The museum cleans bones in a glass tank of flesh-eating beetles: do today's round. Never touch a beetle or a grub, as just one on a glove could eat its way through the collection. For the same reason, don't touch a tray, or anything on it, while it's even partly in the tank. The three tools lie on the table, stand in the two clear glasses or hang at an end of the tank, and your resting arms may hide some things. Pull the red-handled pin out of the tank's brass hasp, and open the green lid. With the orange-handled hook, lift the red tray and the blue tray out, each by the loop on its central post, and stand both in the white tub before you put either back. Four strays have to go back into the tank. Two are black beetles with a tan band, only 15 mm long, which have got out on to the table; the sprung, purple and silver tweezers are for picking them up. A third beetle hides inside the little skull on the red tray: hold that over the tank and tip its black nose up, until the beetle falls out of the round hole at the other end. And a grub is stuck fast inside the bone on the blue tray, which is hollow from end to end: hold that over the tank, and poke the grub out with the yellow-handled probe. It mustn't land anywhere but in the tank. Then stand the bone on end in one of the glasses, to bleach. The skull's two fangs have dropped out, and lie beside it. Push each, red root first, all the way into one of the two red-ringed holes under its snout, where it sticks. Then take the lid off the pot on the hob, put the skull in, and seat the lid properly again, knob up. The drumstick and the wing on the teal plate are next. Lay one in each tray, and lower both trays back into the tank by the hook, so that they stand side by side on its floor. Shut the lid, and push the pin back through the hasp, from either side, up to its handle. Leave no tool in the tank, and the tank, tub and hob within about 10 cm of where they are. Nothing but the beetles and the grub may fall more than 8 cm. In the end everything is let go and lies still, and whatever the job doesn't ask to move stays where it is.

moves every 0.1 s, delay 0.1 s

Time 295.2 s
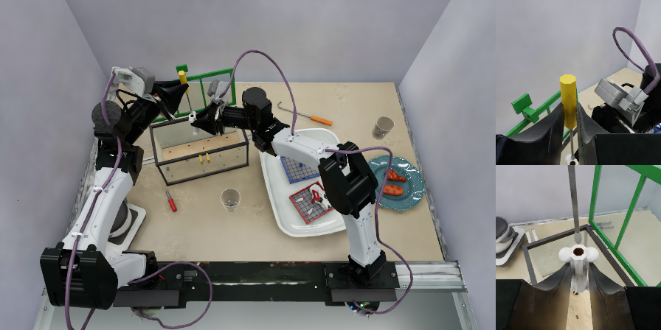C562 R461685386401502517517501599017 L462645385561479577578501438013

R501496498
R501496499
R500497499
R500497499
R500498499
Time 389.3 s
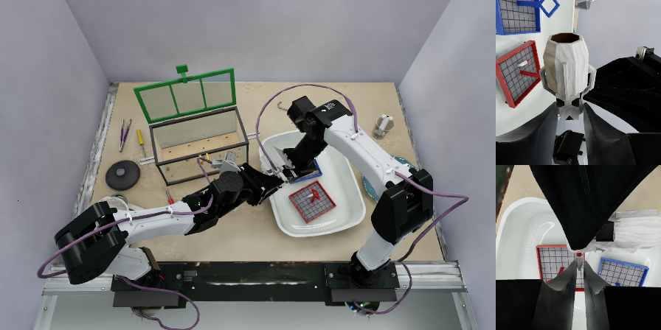C562 R529702345453584471453504588007 L523701344570532563528405517028

R500497502 L499503499
R500497502 L499503499
R500497502 L499503499
R500497502 L498503500
R500497502 L498503500
R500497502 L498503500
R500497502 L499503500
R499497502 L499503500
R500498501 L499503499
L499503499
L499503499
L498503500
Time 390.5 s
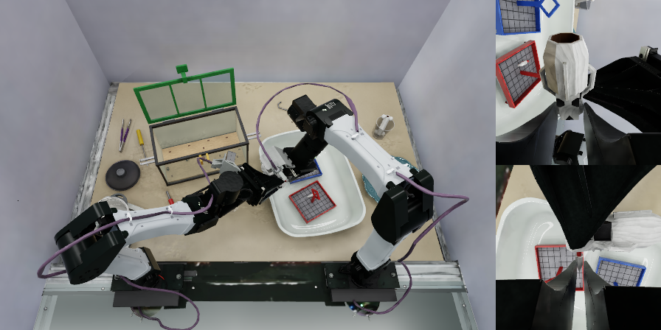C562 R529702345452583472453503588007 L523701344570532563528405517028

R499500500499500501493 L498503500
R498499499 L498503500
R497499499499500502493 L499503500
R497499499499500503493 L499503500
R496498498498500503493 L499503499
R496498498498500503493 L499503499
R497499499 L499503499
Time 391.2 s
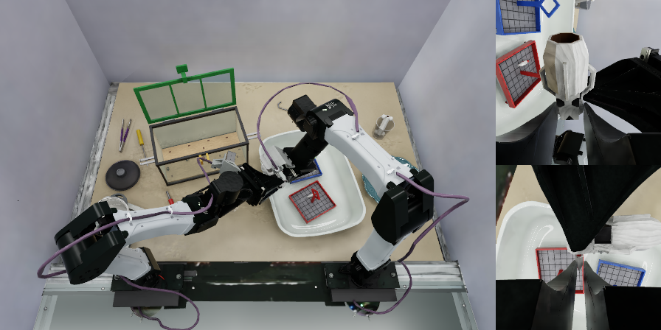C562 R528701345451582471452502588007 L522701344570532563528405517028

R497499499 L499502500
R495498498 L499502500
R492497496 L499502500
R489496495 L499502500
R488495494 L499502500
R489496494 L499502500
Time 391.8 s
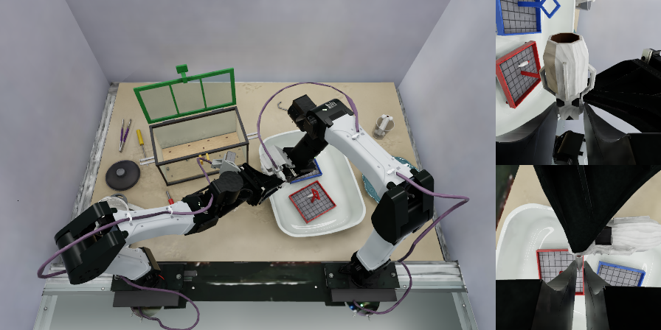C562 R528701344450581471452503588007 L522701344570532564528406517028

R490496495 L499502500
R491497496
R491497496
R492497496 L500502499
R492497496
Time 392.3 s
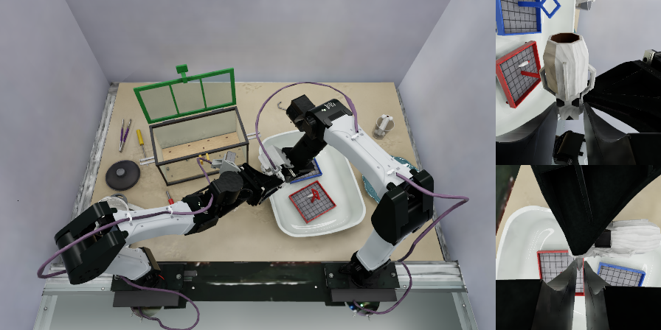C562 R527700344450582471453503588007 L522701344570532564528406517028

R491497496
R491497496
R491497496
R491497496
R491497496
R492497496
R492497496
R492497497499499504493
R493496497499499504493
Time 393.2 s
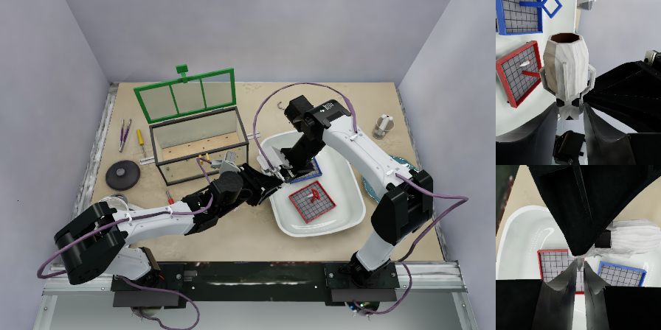C562 R527701344452583471454504588007 L522701344570533563529406518028

R493496497499499504494
R493496497499499504494
R493496497499499504494
R493496497499499504494
R493496496499499504494
R493497497499499504494
R493497497499499504494
R495497497499499504494
R498498498499499504494
R497498498499499504514
R497498498499499504512
R497498498499499504510
hold
R501502501
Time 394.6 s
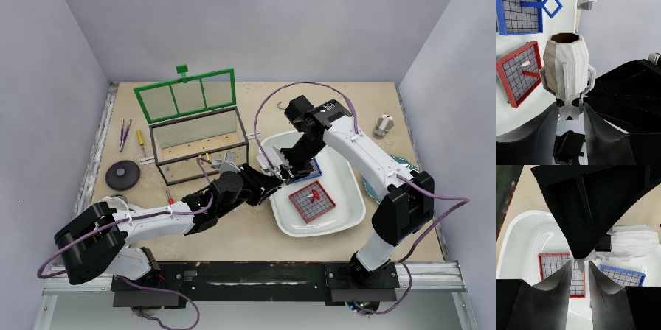C562 R526700343450581471453503588018 L522701344570533564529406518028

R501502501
R507499504
R512496507
R518492510
R523491512
R528496513499501495500
